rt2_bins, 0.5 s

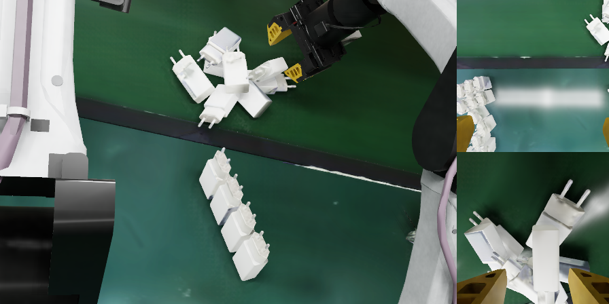R 487 -61 89, 21 30 -93, -70 -62 -36, 44. L 277 249 304, 46 0 -89, 0 -100 0, 94. Camera -173 159 704, 58 -18 -79, 6 -96 27

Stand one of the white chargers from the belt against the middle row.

0 129 130 117 130 128 130 136 128 128 128 128 128 128 0
